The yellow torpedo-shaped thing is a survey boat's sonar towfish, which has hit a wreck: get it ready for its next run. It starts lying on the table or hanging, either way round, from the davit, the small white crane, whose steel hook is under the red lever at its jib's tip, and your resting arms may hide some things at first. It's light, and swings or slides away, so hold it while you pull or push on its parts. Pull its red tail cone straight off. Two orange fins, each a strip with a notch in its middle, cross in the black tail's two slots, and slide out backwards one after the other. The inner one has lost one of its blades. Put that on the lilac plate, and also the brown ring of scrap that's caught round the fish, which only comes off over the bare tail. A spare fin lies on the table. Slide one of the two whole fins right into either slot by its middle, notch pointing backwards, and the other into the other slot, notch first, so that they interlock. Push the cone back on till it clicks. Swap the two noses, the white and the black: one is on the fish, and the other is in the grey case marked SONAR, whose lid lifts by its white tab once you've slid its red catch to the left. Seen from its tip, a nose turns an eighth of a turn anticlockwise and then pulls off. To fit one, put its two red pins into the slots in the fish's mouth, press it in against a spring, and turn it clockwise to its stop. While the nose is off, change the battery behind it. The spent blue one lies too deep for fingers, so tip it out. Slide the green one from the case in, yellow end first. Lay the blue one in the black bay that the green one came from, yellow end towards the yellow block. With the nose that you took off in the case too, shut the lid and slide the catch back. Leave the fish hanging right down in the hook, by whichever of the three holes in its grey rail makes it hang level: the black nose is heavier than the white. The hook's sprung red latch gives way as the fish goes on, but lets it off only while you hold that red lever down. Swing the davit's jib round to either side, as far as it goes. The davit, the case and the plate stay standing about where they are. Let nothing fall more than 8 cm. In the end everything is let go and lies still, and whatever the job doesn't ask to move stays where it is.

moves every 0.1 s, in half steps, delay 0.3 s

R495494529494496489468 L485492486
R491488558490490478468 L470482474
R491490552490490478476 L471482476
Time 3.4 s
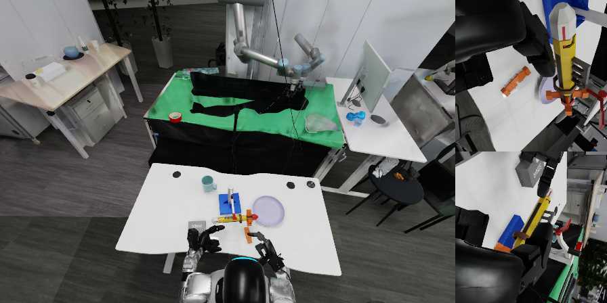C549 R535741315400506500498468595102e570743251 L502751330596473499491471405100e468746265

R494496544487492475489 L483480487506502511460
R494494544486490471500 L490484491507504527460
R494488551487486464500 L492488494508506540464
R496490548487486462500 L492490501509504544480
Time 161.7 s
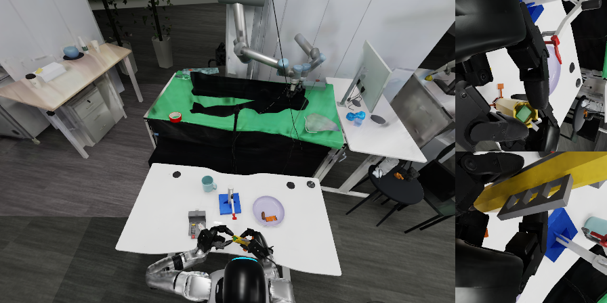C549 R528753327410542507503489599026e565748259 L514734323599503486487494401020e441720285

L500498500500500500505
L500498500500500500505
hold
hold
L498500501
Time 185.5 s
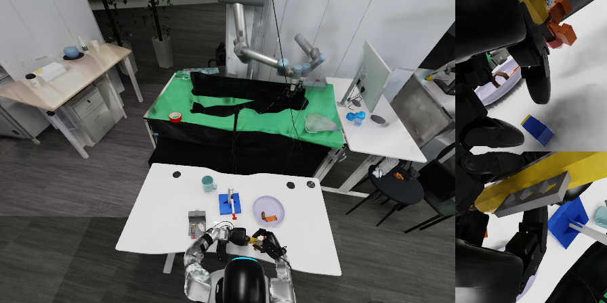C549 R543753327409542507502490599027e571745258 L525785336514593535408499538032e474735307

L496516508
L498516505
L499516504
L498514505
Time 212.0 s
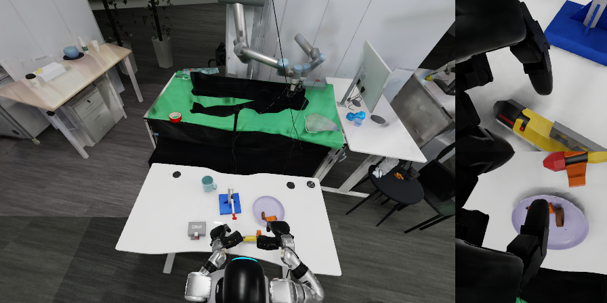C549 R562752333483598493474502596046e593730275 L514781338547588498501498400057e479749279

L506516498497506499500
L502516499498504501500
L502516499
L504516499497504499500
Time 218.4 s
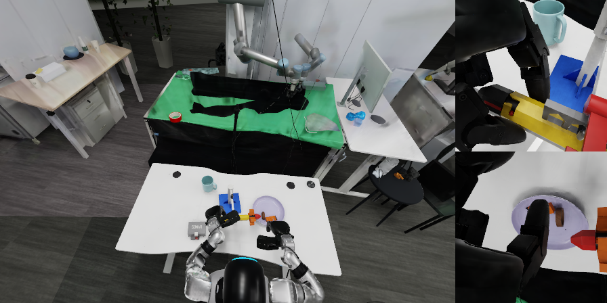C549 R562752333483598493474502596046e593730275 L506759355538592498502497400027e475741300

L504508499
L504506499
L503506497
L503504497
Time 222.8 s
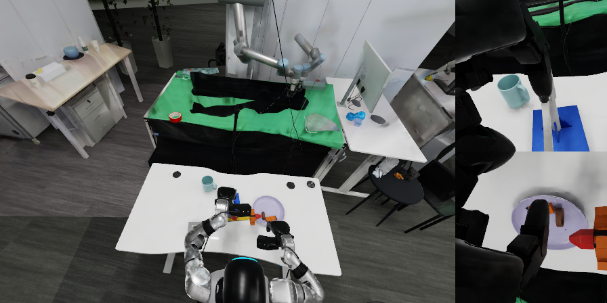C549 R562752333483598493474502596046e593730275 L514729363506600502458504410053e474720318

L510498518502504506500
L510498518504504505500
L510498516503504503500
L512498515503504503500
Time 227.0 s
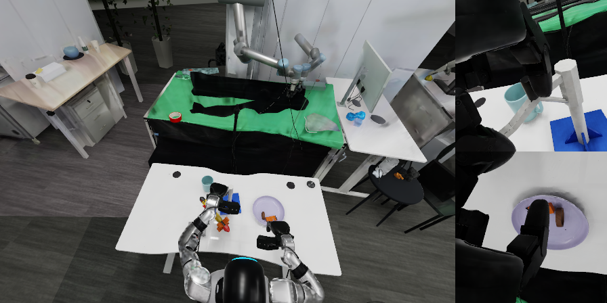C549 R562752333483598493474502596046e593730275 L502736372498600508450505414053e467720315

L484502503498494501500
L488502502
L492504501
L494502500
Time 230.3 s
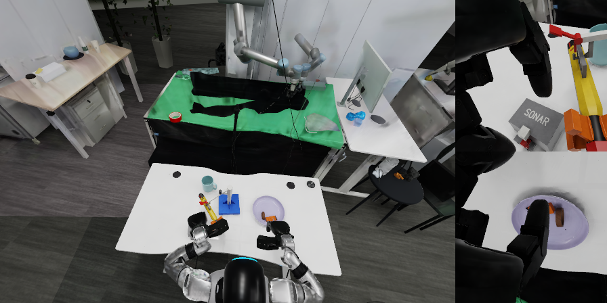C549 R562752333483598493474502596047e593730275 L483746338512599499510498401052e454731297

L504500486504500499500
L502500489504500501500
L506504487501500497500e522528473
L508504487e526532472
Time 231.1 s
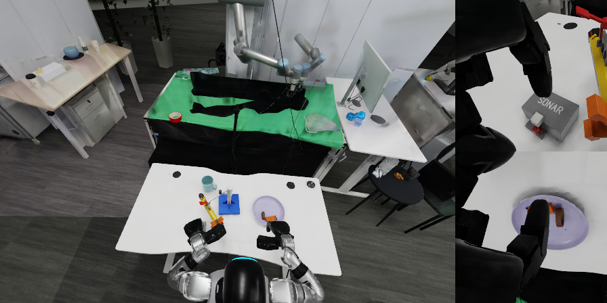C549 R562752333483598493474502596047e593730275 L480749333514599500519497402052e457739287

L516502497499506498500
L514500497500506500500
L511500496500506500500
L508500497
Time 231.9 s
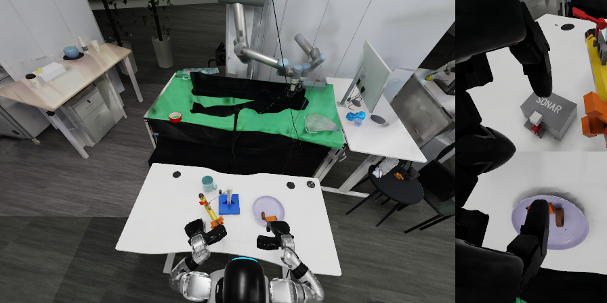C549 R562752333483598493474502596047e593730275 L482748332514599500517498402052e459741287

hold
hold
hold
hold
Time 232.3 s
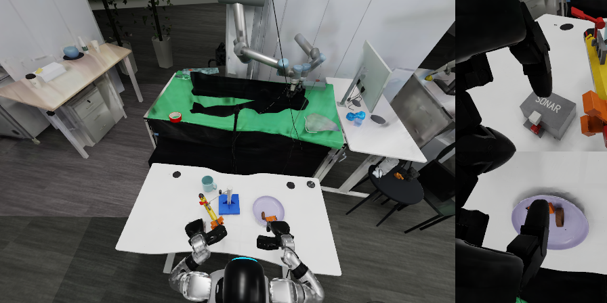C549 R562752333483598493474502596047e593730275 L482748332514599500517498401052e459741287

hold
hold
hold
hold
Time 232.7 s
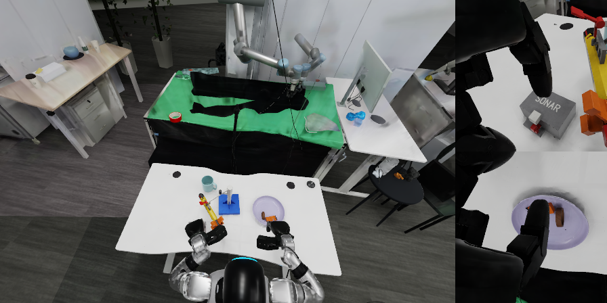C549 R562752333483598493474502596047e593730275 L482748332514599500517497401052e459741287

hold
hold
hold
hold
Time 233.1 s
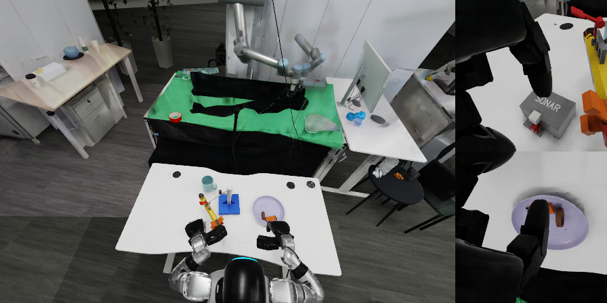C549 R562752333483598493474502596047e593730275 L482748332514599500517497401052e459741287

done
